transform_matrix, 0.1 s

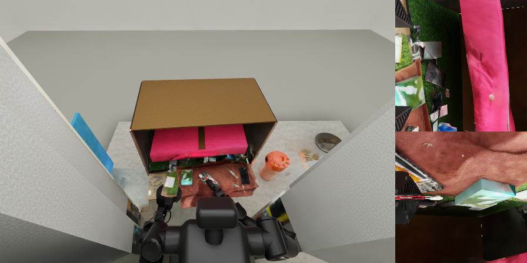R 432 -20 45, 83 48 -29, 28 10 96, 5. L 369 241 135, 95 -12 -29, -13 -99 -1, 108. Camera -93 61 1262, 64 0 -77, -1 -100 0
right matrix: -0.486 0.278 0.829 0.432 0.873 0.102 0.477 -0.020 0.048 0.955 -0.292 0.045; gripper: 0.005
left matrix: 0.289 -0.129 0.949 0.369 -0.047 -0.992 -0.120 0.241 0.956 -0.010 -0.293 0.135; gripper: 0.108

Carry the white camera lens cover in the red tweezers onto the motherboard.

right matrix: -0.482 0.280 0.830 0.432 0.875 0.102 0.473 -0.022 0.048 0.955 -0.294 0.044; gripper: 0.000
